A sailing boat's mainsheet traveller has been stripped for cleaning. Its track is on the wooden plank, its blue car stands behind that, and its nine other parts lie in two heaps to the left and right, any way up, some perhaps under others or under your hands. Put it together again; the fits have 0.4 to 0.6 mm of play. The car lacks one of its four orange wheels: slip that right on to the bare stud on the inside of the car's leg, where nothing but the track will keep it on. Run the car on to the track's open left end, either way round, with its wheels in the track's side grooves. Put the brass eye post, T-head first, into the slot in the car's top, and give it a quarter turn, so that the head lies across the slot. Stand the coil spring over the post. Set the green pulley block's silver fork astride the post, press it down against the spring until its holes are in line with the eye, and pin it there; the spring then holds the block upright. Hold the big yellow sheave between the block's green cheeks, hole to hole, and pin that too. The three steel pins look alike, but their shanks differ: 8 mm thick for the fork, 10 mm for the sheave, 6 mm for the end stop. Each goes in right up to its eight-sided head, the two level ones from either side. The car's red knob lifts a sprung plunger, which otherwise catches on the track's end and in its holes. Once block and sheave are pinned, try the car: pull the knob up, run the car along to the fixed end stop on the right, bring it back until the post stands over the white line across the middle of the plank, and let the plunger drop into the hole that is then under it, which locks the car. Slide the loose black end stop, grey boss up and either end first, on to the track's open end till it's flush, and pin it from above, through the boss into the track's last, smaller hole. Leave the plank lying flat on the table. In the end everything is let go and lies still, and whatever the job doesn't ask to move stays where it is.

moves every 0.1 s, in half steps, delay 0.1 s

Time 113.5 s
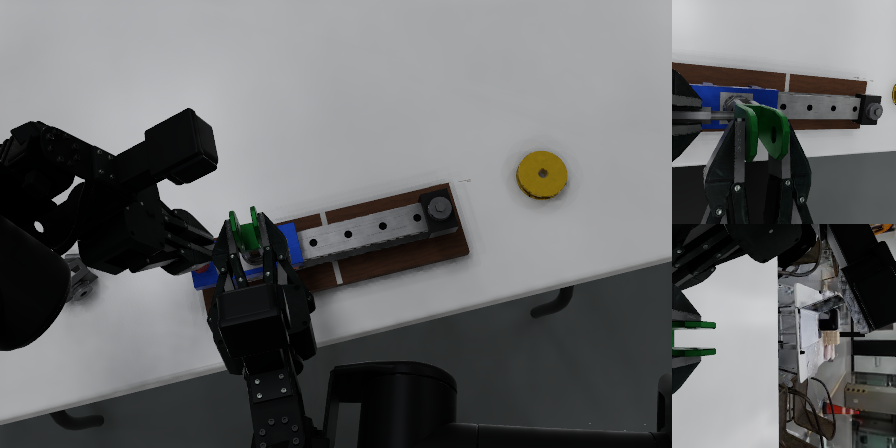C574 R479668298480533592598500521024e572628237 L467679294551586495523480405014e420607216

R496500498 L511498501531502504490
R495500496 L508496497531502504490
R495500496 L506496496531502504490
R495500496 L506498496531502505490
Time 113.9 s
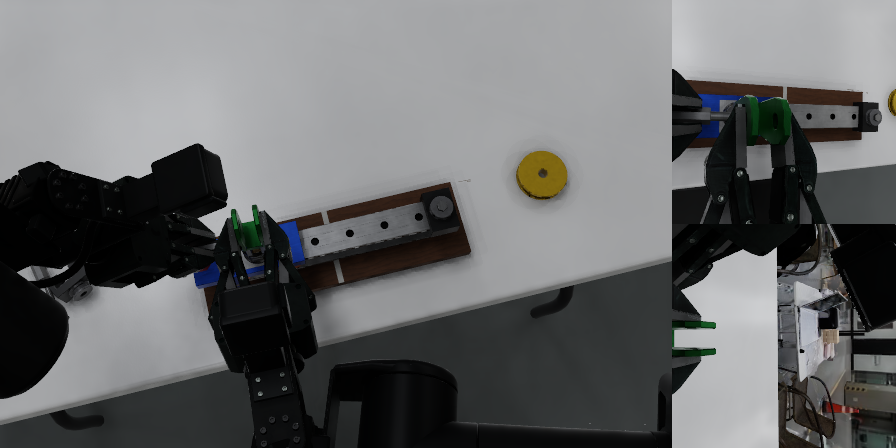C574 R479668298480532592598500521024e572628237 L467679295547587514523503403014e417607209

R495500496 L508498497529500505490
R495500496 L509498495529500505490
R495500496 L508498497505502498490
R495500496 L506498496481502493490e514510517
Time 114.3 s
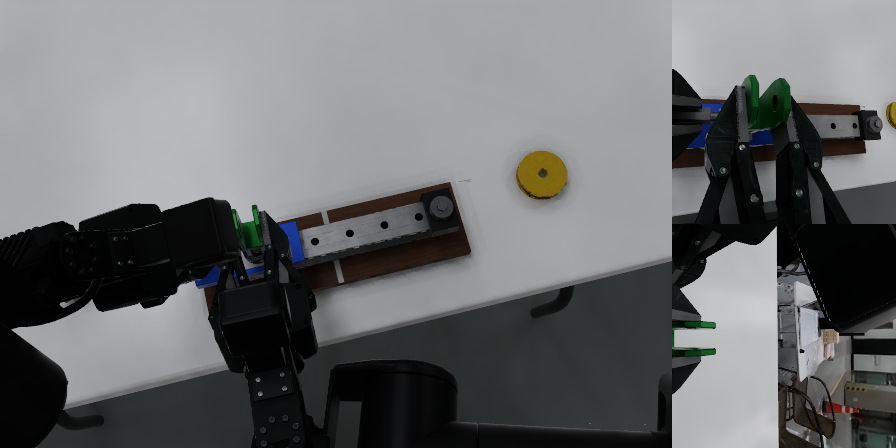C574 R479668298480532592598500521024e572628237 L467679294544586527523518404014e416607205

R495500497 L508496502473502492490e521512532
R496500498 L514496504473502492490
L515496505471502491490
R496500498 L515496505472502489490
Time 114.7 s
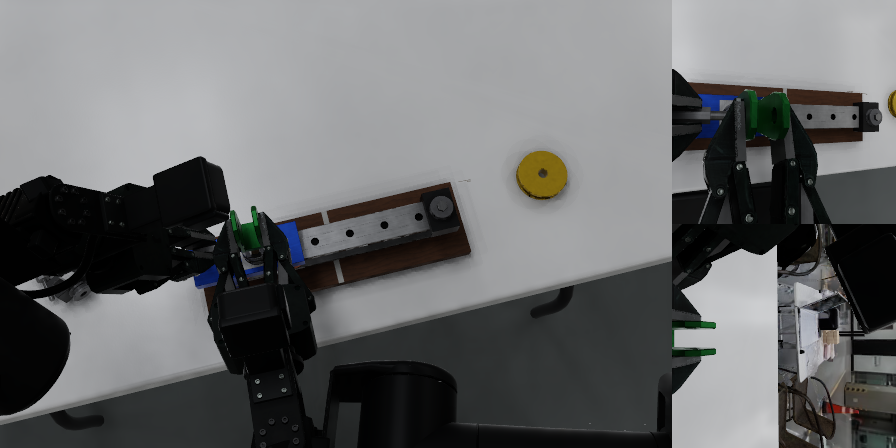C574 R479668298480532592598500521024e572628237 L468679294548588508523496403014e419608211

R496500498 L515498505473500492490
R496500498 L515498505473500492490
R496500498 L515496505497502497490
R496500498 L512498503521502503490
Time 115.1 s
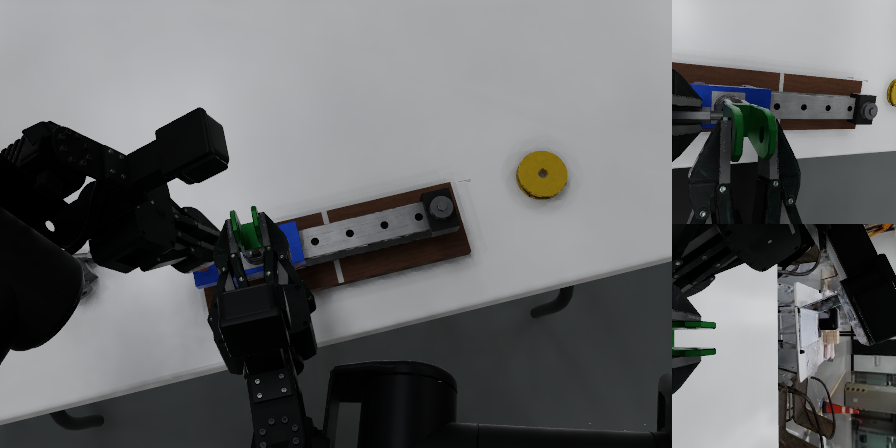C574 R479668298480532593598500521024e572628237 L469678295551586495523481405014e422608216

R495500496 L511498501529502505490
R495500496 L509498500531500505490
R495502496 L508498497519500502490
R495502496 L507498499507502499490
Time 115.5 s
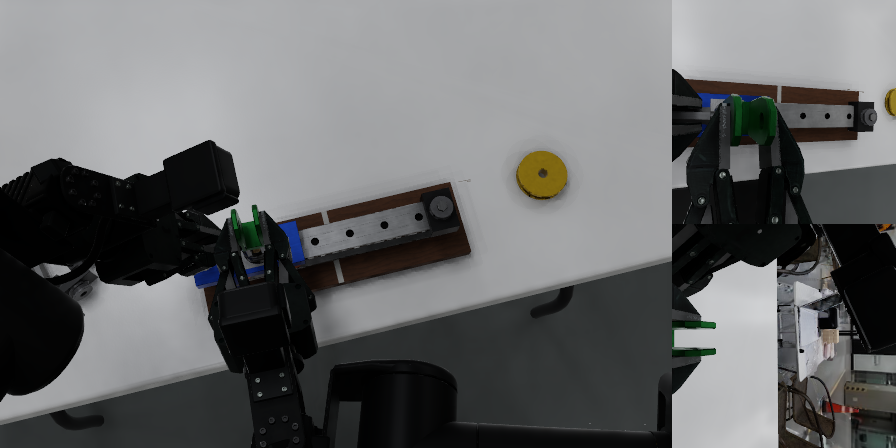C574 R479668298480532593598500521024e572628237 L469678295547588511524499403014e420608211

R495502496 L507498499
R495502496 L507498499
R495502496 L500500500500500500490
R495502496
R495502496
R495502496
R495502496
R495502496
R495502496
R495502496
R495502496
R495502496
R495502496
R495502496
R495502496 L500500500508500502490
R495500496 L504500500518500504490
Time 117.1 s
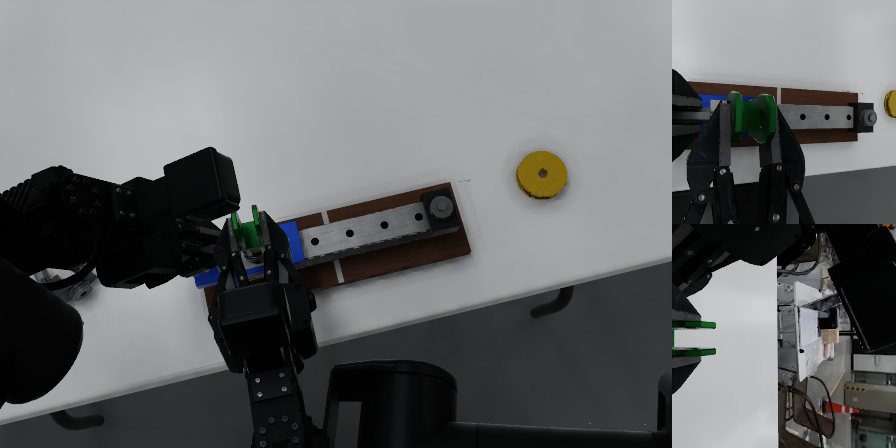C574 R479668298480532593598500521024e572628237 L469678295547588513524501403014e419608209

R495502496 L504500500522500504490
R495502496 L504500500522500504490
R495502496 L504500500504500500490
R495502496 L503500499486500496490
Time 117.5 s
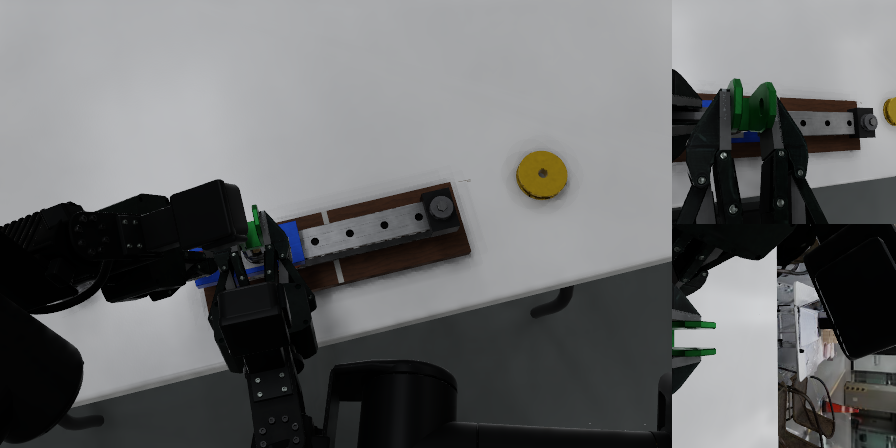C574 R479668298480532593598500521024e572628237 L469679295544587522524513404014e418608207

R495500497 L505500503480502495490
R495500497 L507498503480502495490
R495502497 L510498502481500493490
R495502497 L512500503481500493490
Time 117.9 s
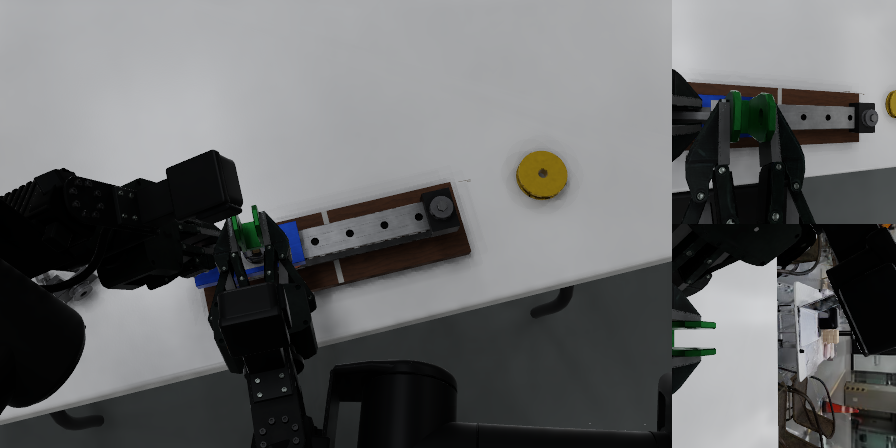C574 R479668298480532593598500521024e572628237 L469679295547588509524497403014e420608212

R495500496 L514500504481502493490
R495500496 L514500504481502493490
R495500496 L514498504496500498490
R495502496 L512498503514500502490
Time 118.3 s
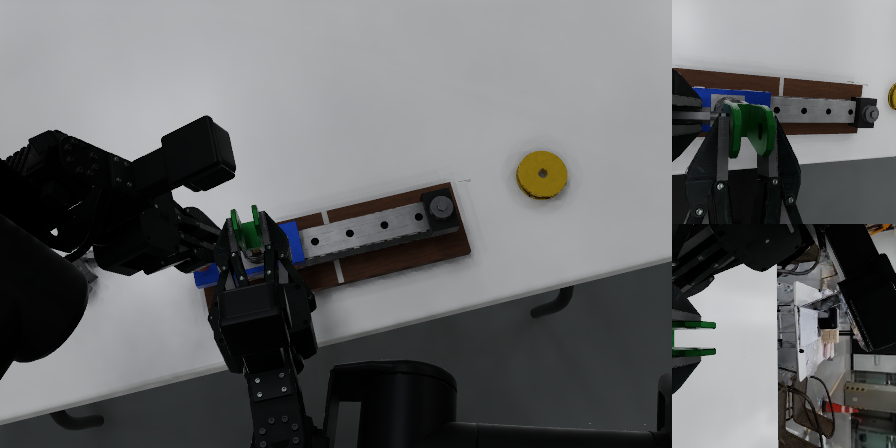C574 R479668298480532593598500521024e572628237 L469679295549587499524485404014e421608215

R495502496 L510500502523502502490
R495500496 L506500501525502503490
R495502496 L507500499515502500490
R495502496 L507500499
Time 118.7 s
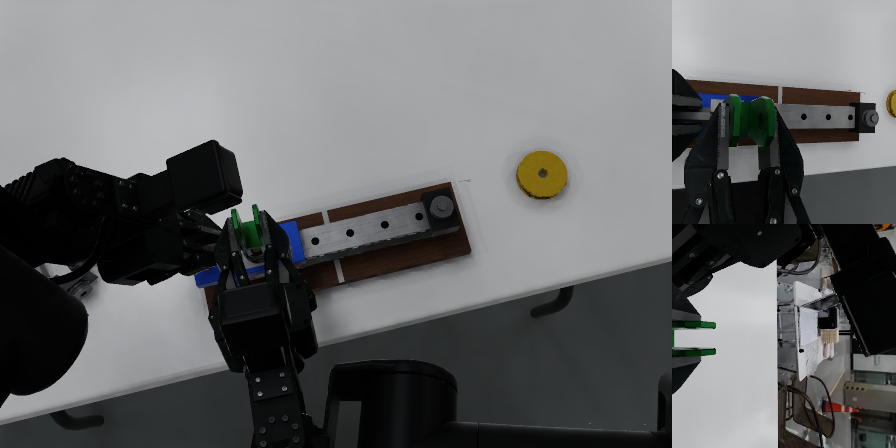C574 R479668298480532593598500521024e572628237 L469679295546588511524499403014e420609212

R494500495 L506500501
R494502495 L506500501
R495502496 L500500500500500500490
R495502496
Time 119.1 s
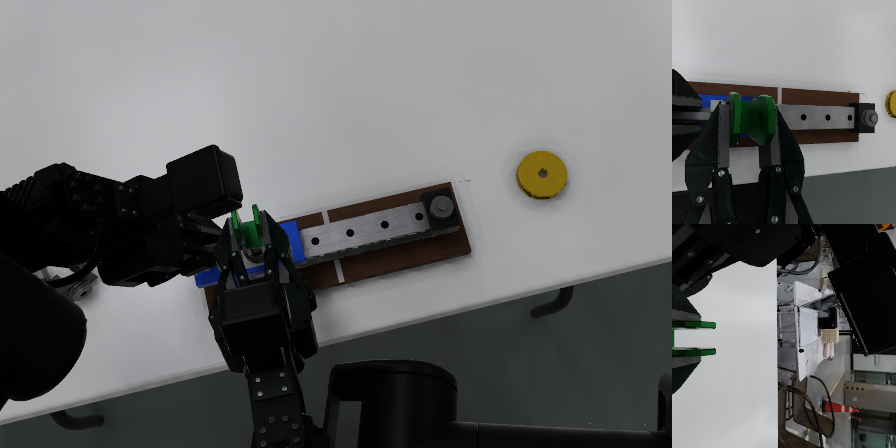C574 R479668298480532593598500521024e572628237 L469679295546588511524499403014e419609211

R495500496 L501500498
R495500496
R495502496
R495502496
R495500496
R495500496
R495502496
R495502496
R495500496
R495500496
R495502496 L500500500513500501490
R495502496 L503500499524500505490
R495500496 L503500497530500507490
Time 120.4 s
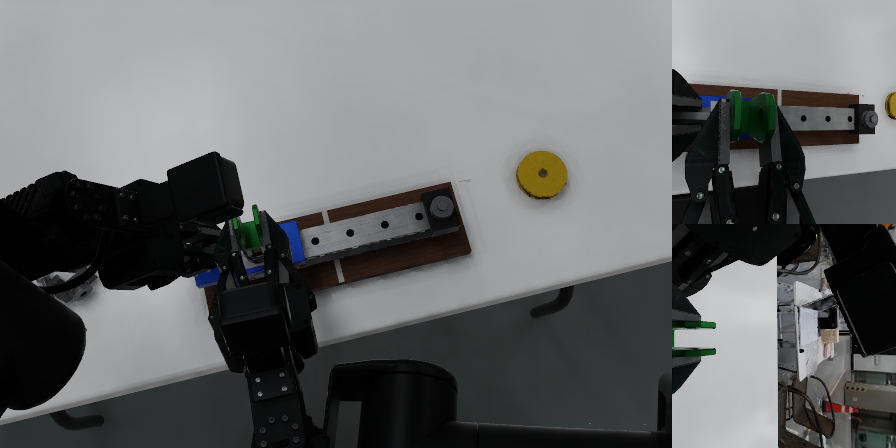C574 R479668298480532593598500521024e572628237 L469679295545588518524507403014e419608208

R495500496 L505500498531500505490
R495502496 L503500497506500501490
R495502496 L503500499480500495490
R495500496 L505500503471502491490
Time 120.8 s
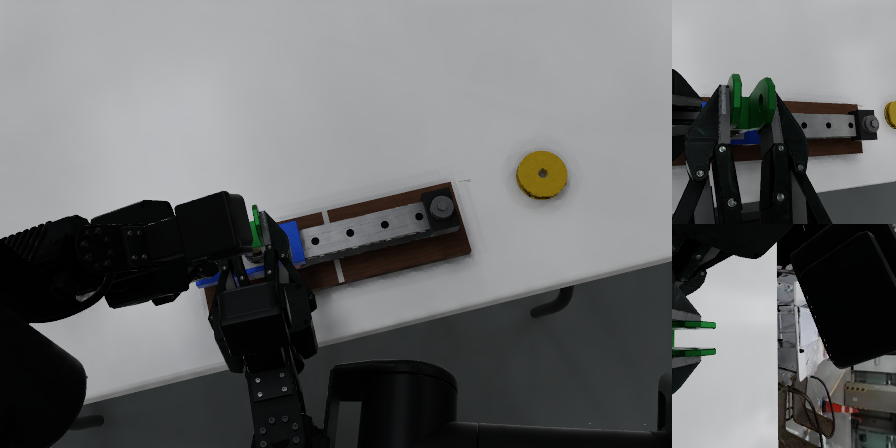C574 R479668298480532593598500521024e572628237 L469679295543587522524512404014e418608206

R495500497 L509498504473502492490
R495500497 L511498505472500494490
R495500497 L513498506472500494490
R495500497 L513500506473502492490
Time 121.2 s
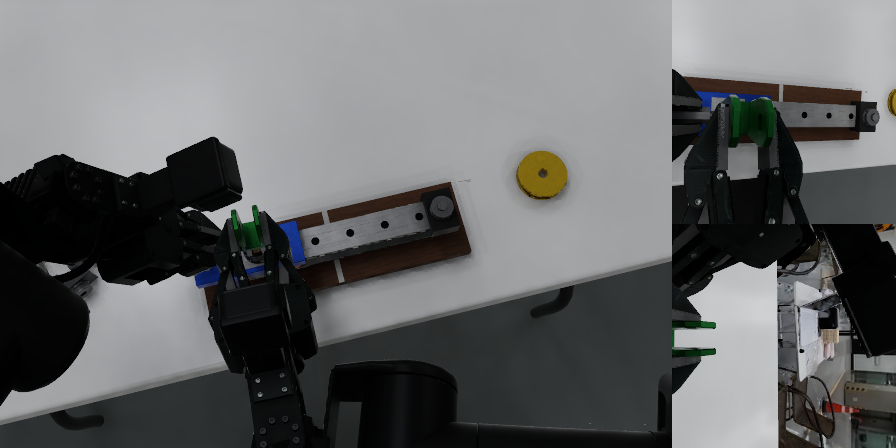C574 R479668298480532593598500521024e572628237 L470678295547588503525490404014e421608214

R495500496 L513500506473502492490
R495500496 L511500505497502497490
R495500496 L512500503522502504490
R494502495 L509500500532500506490
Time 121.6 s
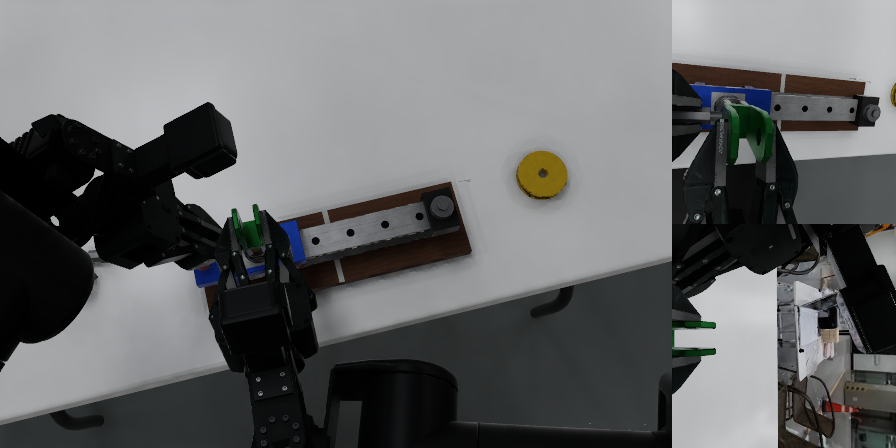C574 R479668298480532593598500521024e572628237 L470679295548588498524485404014e422608217

R494502495 L505500498531500504490
R494502495 L505500498518502499490
R494502495 L505500498505502498490
R494502495 L507500499
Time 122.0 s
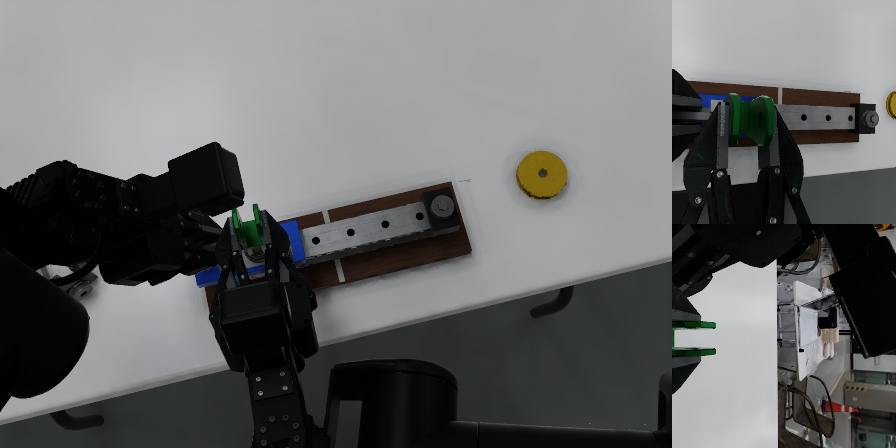C574 R479668298480532593598500521024e572628237 L470679295546588510524499403014e420609212

R494502495 L507500499
R494502495 L500500500500500500490
R494502495
R494502495 L501498498
R494502495
R494500495
R494500495
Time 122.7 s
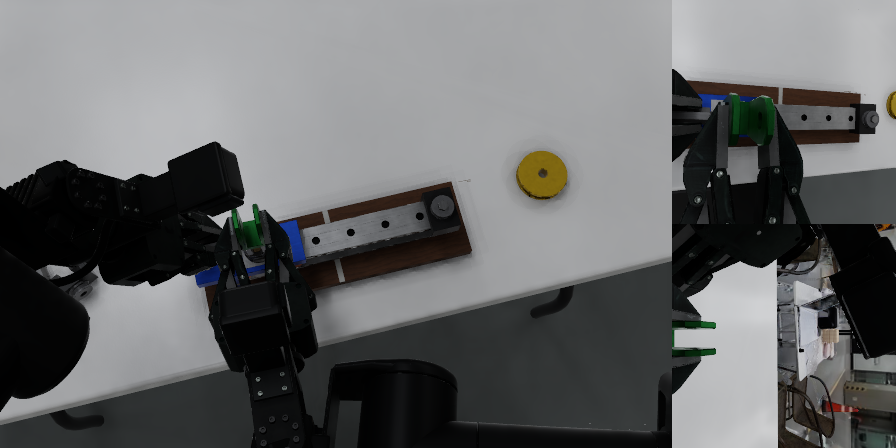C574 R479668298480532593598500521024e572628237 L470678295546588510524499403014e419609210

R494502495
R494502495
R494500495
R494500495
R495500496
R495500496
R494500495 L500500500514500502490
R494500495 L503500499528500506490
R494502495 L503500499532500508490
R494502495 L505502498532500506490
R494502495 L503502499504500500490
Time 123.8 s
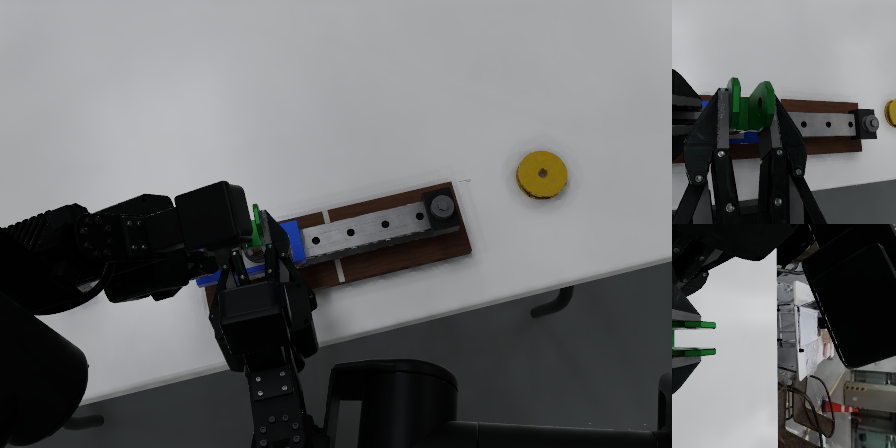C574 R479668298480532593598500521024e572628237 L470678295542586529524521405014e418608206

R494502495 L499502497476500495490
R495500496 L503500503468500494490
R496500498 L506500505468500494490
R496500498 L510500507468500492490
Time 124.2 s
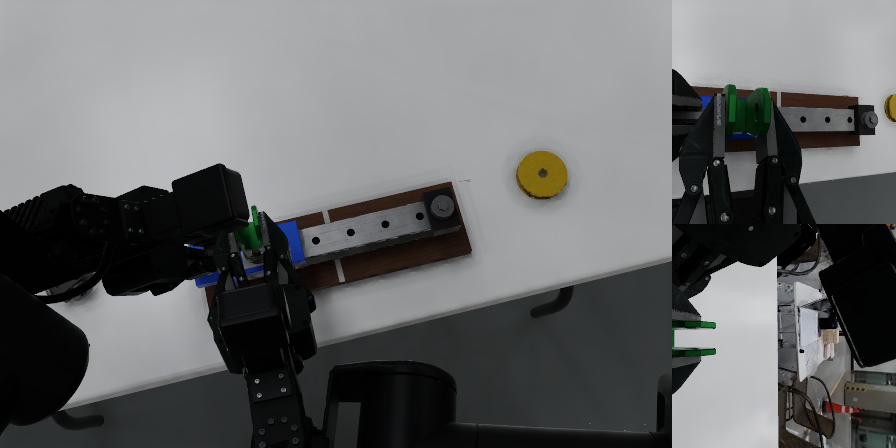C574 R479668298480532593598500521024e572628237 L470678295546588512524500403014e420609211

R496500498 L510500507468500492490
R495500497 L511500505468500494490
R495500497 L511500505468500492490
R495500496 L513500506496500498490
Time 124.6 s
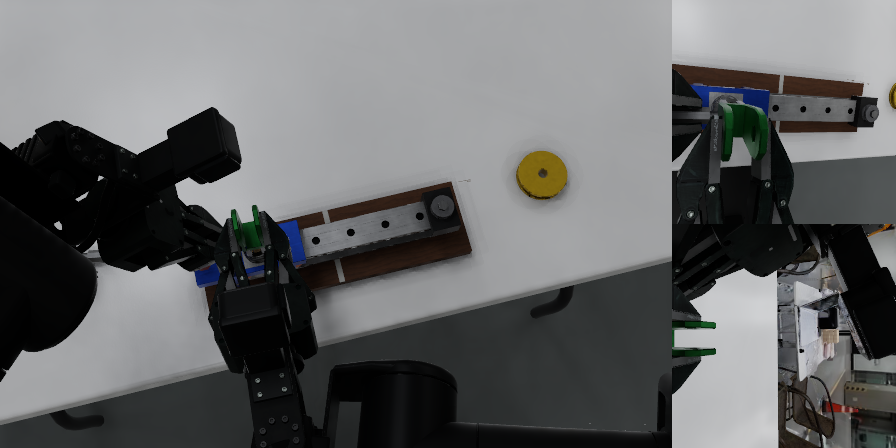C574 R479668298480532593598500521024e572628237 L470678295550586491524476406014e423608218

R495500496 L511500505524502505490
R494502495 L507502499532502506490
R494500495 L497502497532498508490
R494500495 L497502497518498504490
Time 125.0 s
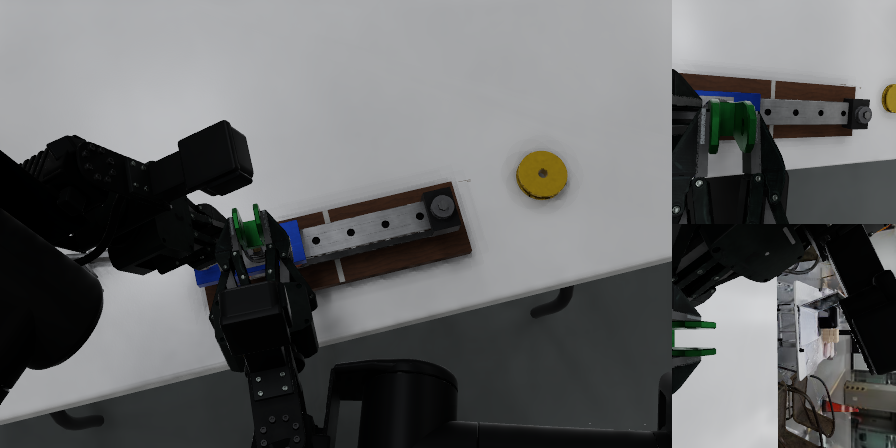C574 R479668298481532593598499521024e572628237 L472678296547588508524496403014e422609215

R494500495 L499502497
R494500495 L502502501
R494500495 L504502500
R494500495 L500500500
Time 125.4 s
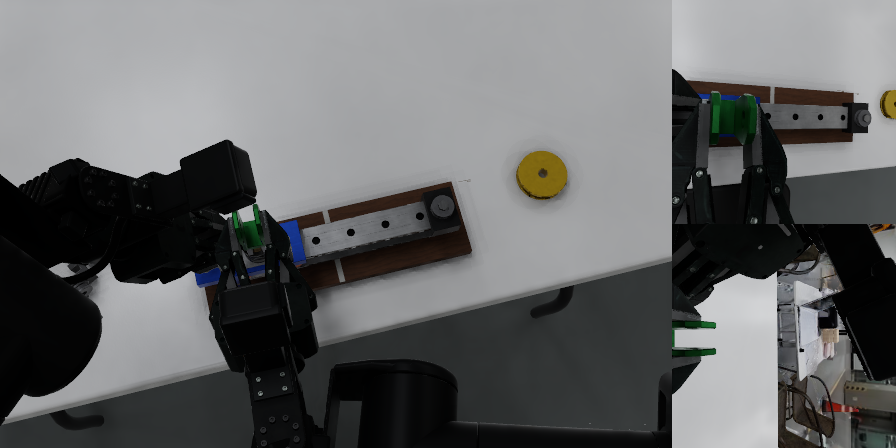C574 R479668298480532593598499521024e572628237 L472678296547588510524499403014e421609212

R494500495
R494500495
R494500495
R494500495
R494500495
R494500495
R494500495
R494500495
R494500495
R494500495
R494500495
R494500495500496500514 L500500500500500500525
R494500495500496500514 L500500500500500500525
R493500497500498500512 L500502500500500500520
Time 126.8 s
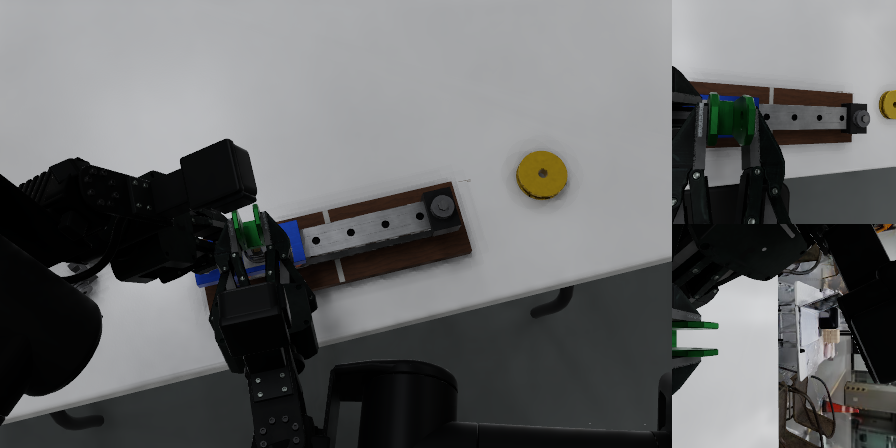C574 R479669297480533592598499522033e572628237 L472678296547588511524499403033e421609212

R495494502 L499504497500500500506
R495492502
R495494502
R497494503
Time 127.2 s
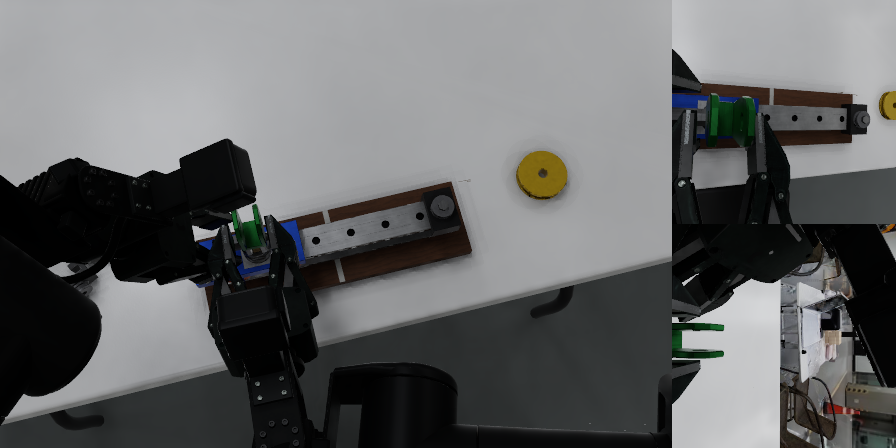C574 R479669297480533592598499522036e572628237 L472678296547588511524499403038e421609212

R497496501
hold
hold
R507490475 L486474498
R514480447 L471448495499498502500
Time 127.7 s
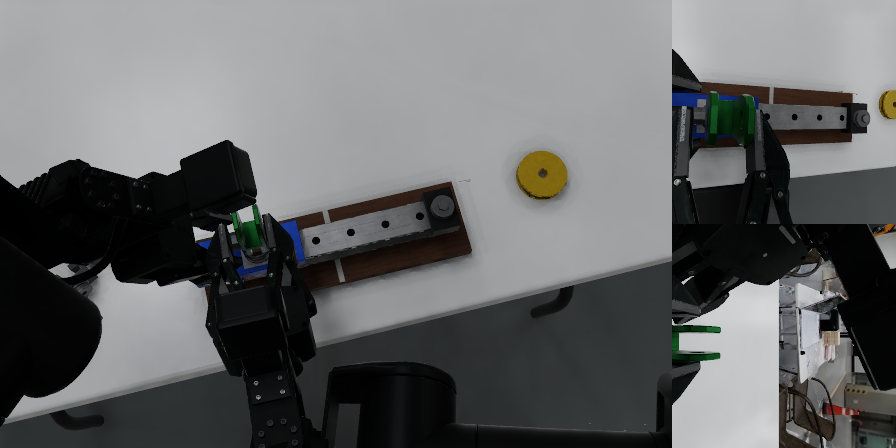C574 R478667296479532592598500522036e575628238 L472677295547587510524499403038e420609211

R563488465478492490500 L456456499495470502500
R606496500459484479500 L454476505491442500500
R631486550458484476500e635470541 L466504502488432497500
R628484566458484476500e614458540 L479518503488432497500
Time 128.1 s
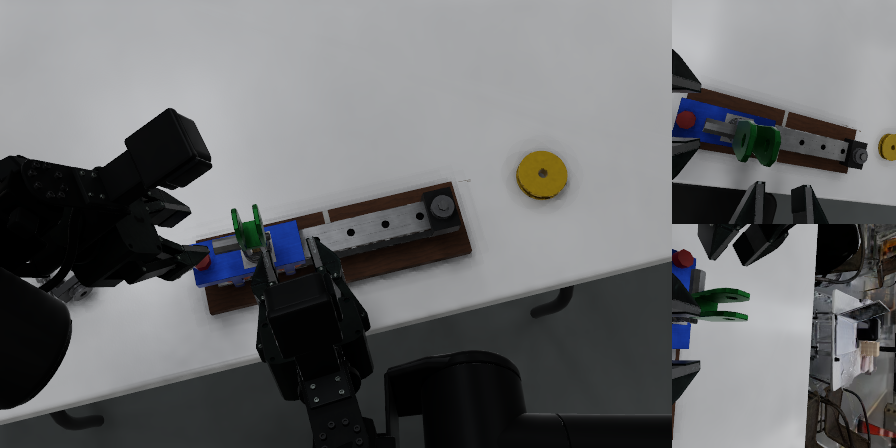C574 R495667293475557578594494534037e592624243 L463671296541589521556494417038e421610208

R633490570455486477500 L484524501488430497500
R630488576458486476500 L485522504489430495500
R630488580459484474500 L487522505489430495500
R632492581459484474500 L487524505489428495500
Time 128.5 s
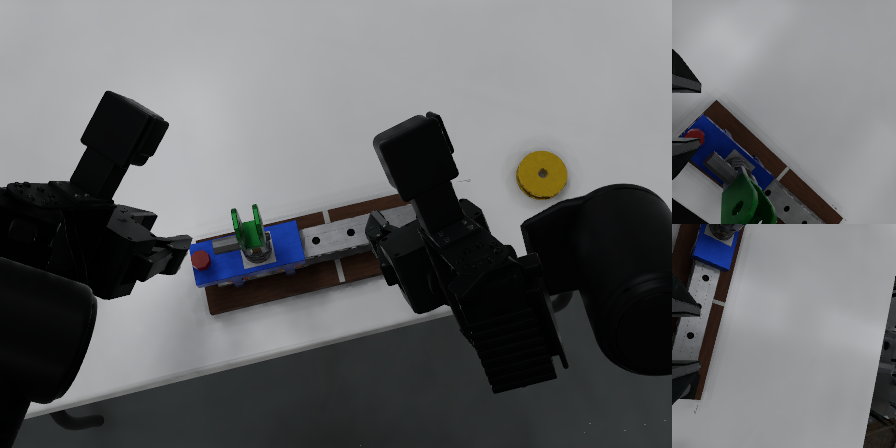C574 R520667303479585548587494549037e608613253 L457676297526591532590489457038e434620206

R628516581462486473500e514434560 L489528506495432491500
R576516555481494484500e498468532 L499516502493460492500
R571528546478496485500 L497518497485456493500
R580570537468488483500 L479520501481434498500e495492526
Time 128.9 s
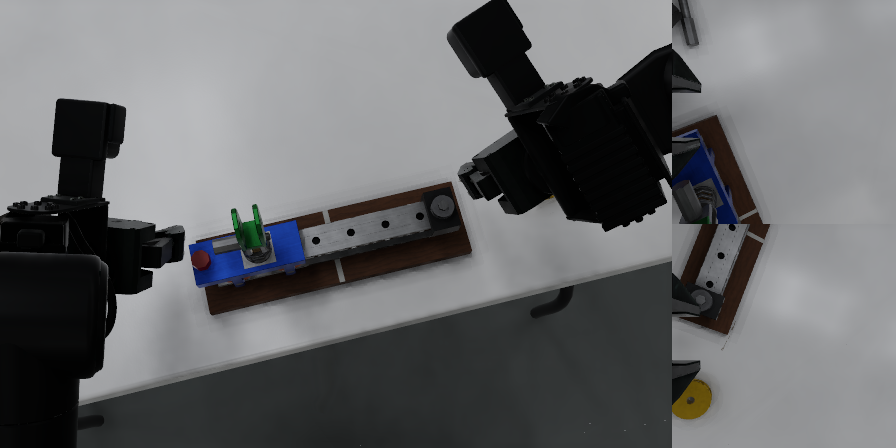C574 R538672313487596525581496559037e610602264 L452679299516591539599488489038e453628207

R595592553470492479500 L493528497477414492500e519498531
R574596535473492483500 L514528493474418484500e490492526
R564588532478494485500 L465508495471404495500e476492524
R549564523484494488500 L453498498472384494500e480494515
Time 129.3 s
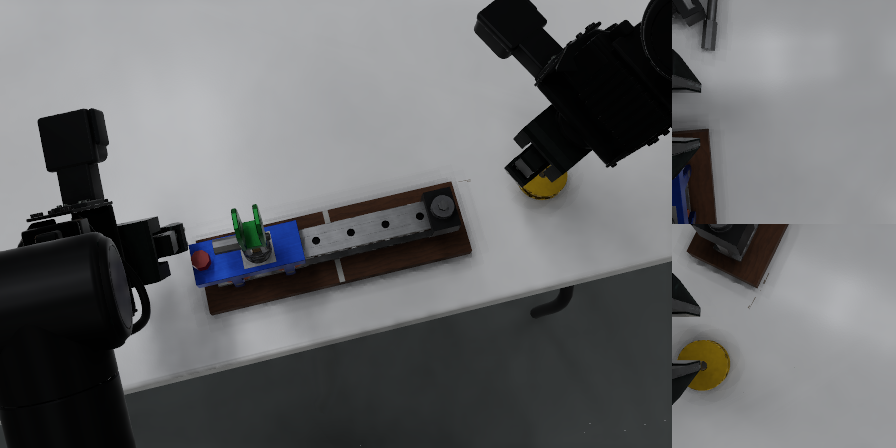C574 R553691321496600505576500565037e601598271 L453688300506592538597485520038e466630209

R536542517489496490500 L448498493468366492500e488498508
R519520511496500494500 L444504483465350486500e494498504
R512506503 L443516467458340481500
R506502501 L445532448455338474500
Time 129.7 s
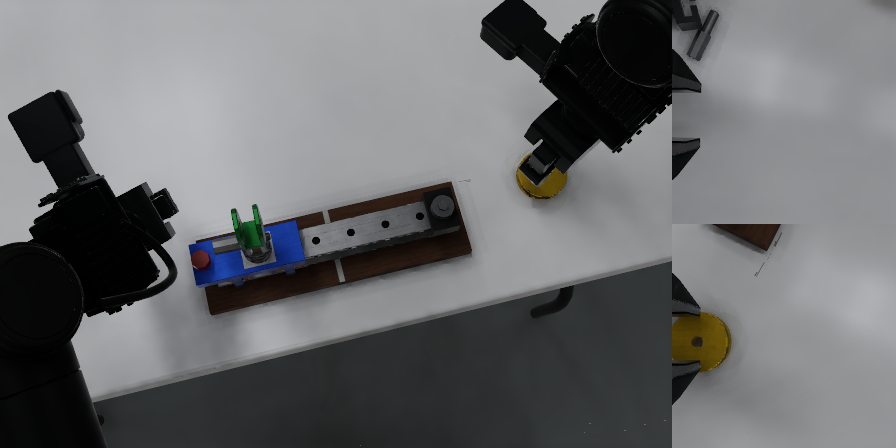C574 R557696323500600500575500566037e594596274 L446686308487591539579486559038e465629211

R508502502 L457546440454346470500
R508502502 L479552446459374474500
R506502501 L488542468471402482500
R506500501e502490505 L495524491484440492500
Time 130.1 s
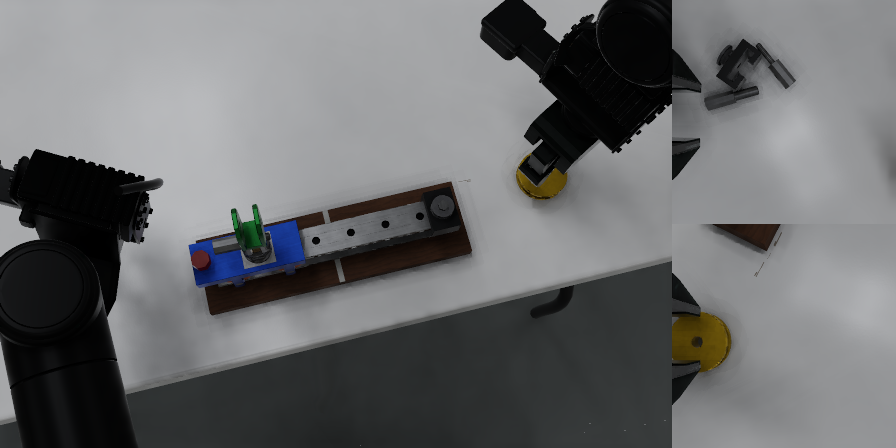C574 R557696323500600501575500566037e594596275 L438694300482598504505497600038e465628215

R504500500e501488507 L497510505494470499500
R510498507 L501504507498488499500
L503500503
hold
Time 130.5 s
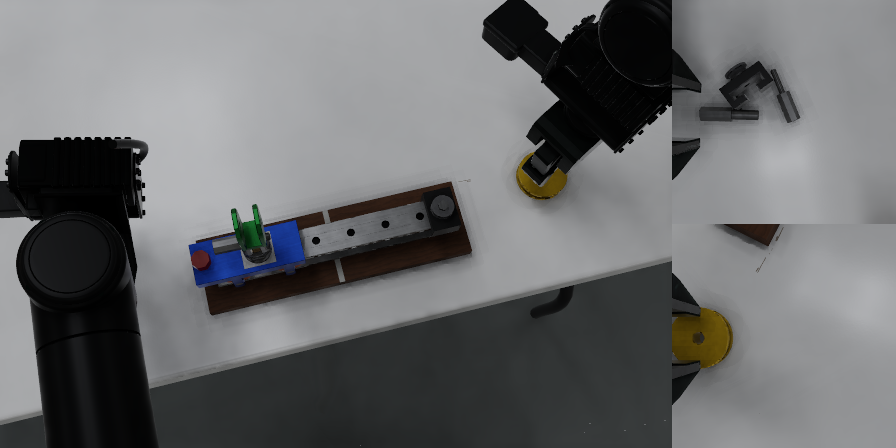C574 R558696324501600501575499566037e595595275 L438695300483598498492500600038e465627219

hold
hold
hold
hold
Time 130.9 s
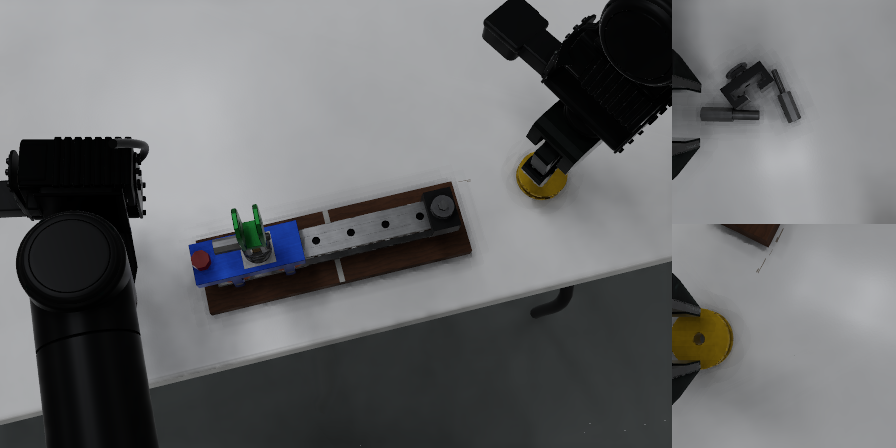C574 R558696323500600501575499566037e595595275 L438695300483599498492500600038e465627219

hold
hold
hold
R500514500500500500540 L498514499
R502528501500498500540 L497528497
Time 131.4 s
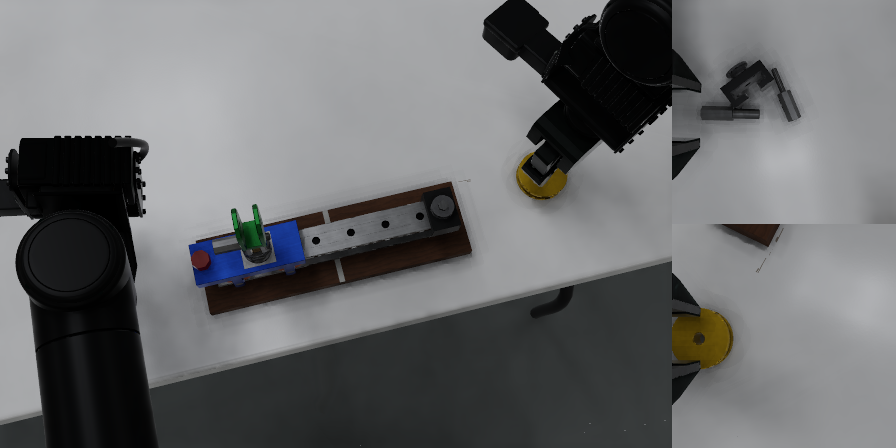C574 R559697324501600502576498565048e594595275 L438696301483599499493500600038e465626219

R499542493497498501531 L494540495
R498550490497500503513 L491544496e470494504
R496542489 L491536496e465494504
R498532490 L486526496
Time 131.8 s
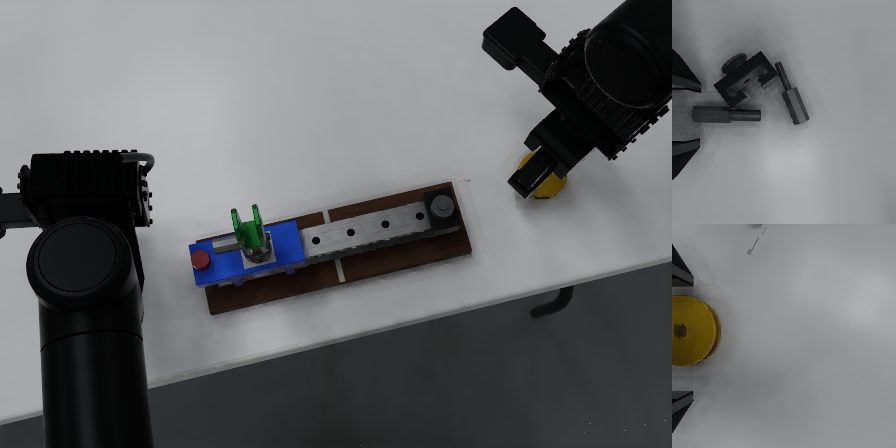C574 R559705324500600501575499566080e590597275 L438704300484599498492500600038e462626220

R494516493 L494514499
R494506493 L497504501
R494502495
R494502495
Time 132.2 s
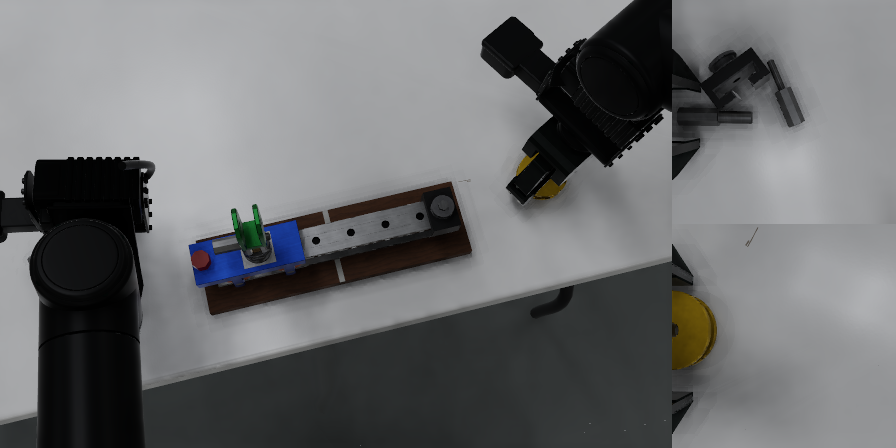C574 R560707324500600501575499566080e588598274 L437705300483599498493500600038e461625221

R494502495
R495502496
R497502497
hold
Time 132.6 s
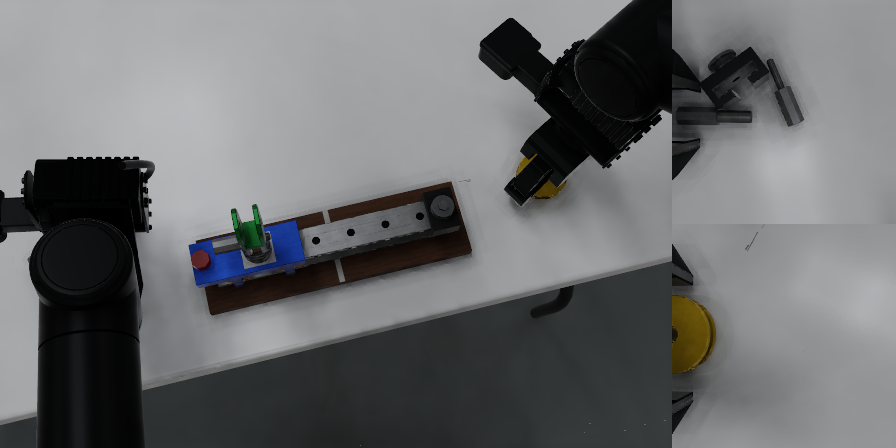C574 R559707324500600500575500566080e588598274 L437705300483599498493500600038e461625221

hold
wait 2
R500500500500500500460 L500500500500500500462
R500500500500500500460 L500500500500500500462
R500500500500500500460 L500500500500500500475
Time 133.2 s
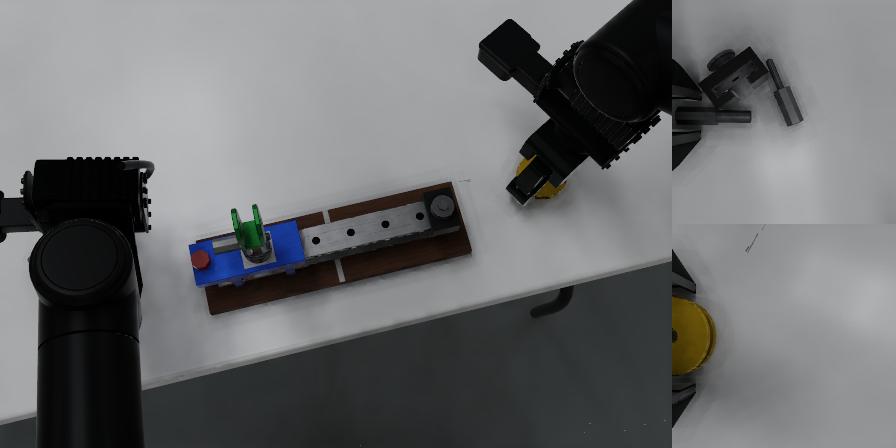C574 R559707323500600500575500566055e588598274 L437705300483599499493500600014e461625221

R500500500500500500460 L500500500500500500488
R500500500500500500460 L500500500500500500487
R500500500500500500460 L500500500500500500487
hold
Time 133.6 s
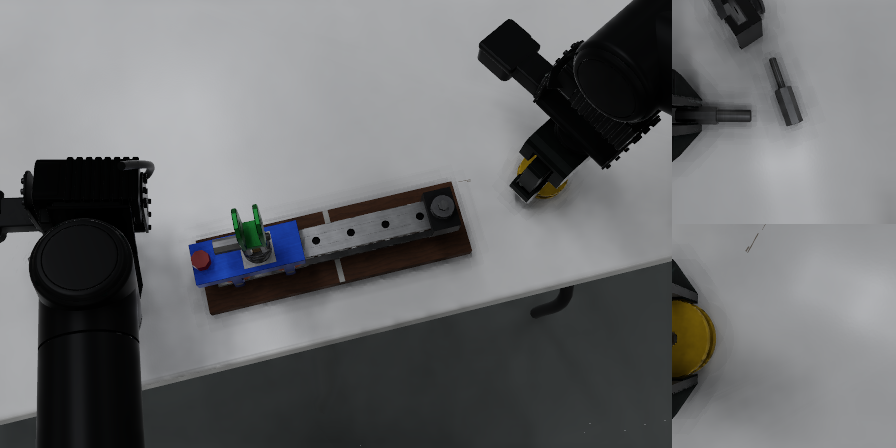C574 R559707323500600500575500566056e589598274 L437705300483599499493500600014e461625221

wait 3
R500470500 L500468500
R500440500 L500438500
R461416499507490523490 L504436500502530501490
R418406486510482544490 L510448493502560501490e431502455
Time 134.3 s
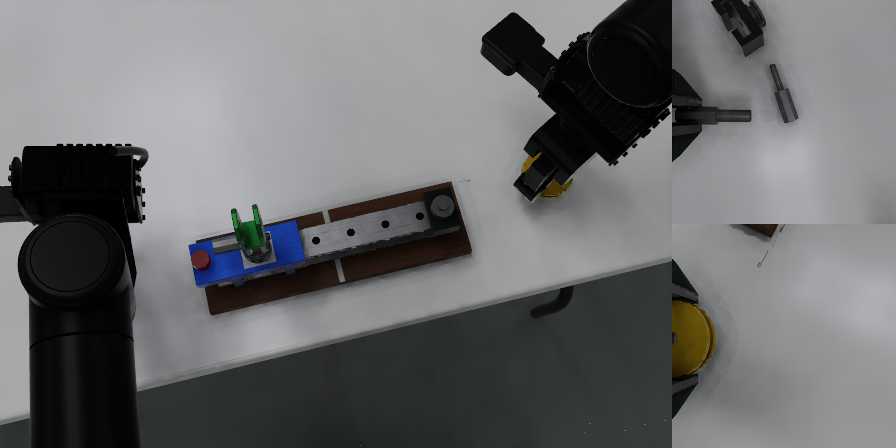C574 R555698322493600500573505568056e597596273 L438696301483599501502500600014e457626218

R401412472511478556490 L507462485499572502490e414492458
R389422464511476562490 L500470485499576506490
R389426459513474563490 L505474489500574504490
R390426458513474563490e544522461 L507474490499574502490
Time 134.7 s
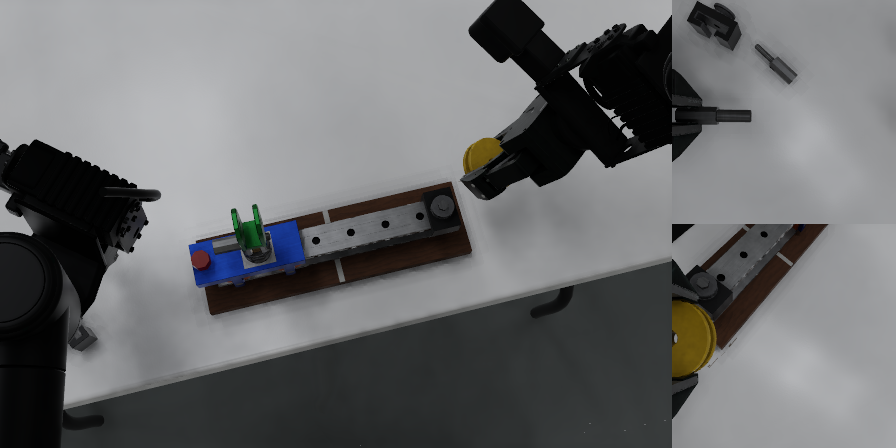C574 R531680316450587504553527581056e612594269 L441689298486599509553500585014e443624212

R390428456511476562490e527532462 L505470494501574503490
R388430457508478563490 L505468498503574503490
R390430458509476561490 L508468497502574501490
R390428458511476562490 L508468497502572501490
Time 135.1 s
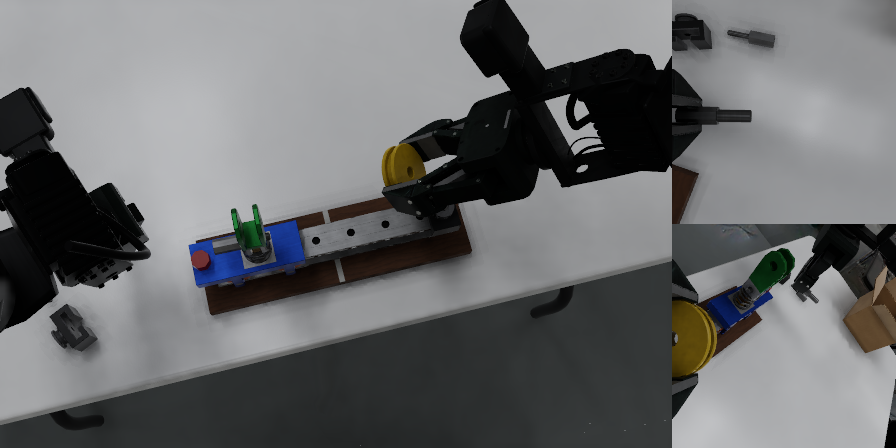C574 R507664308416554497521537590056e614601263 L445684296494599516590499543014e432617214

R389430459510476564490 L505468498501572503490
R389432459509476561490 L508468497501574503490
R395446465509480557490 L507466499501574503490e448436536
R404458469508482554490e383562477 L507464499503574503490e444426531
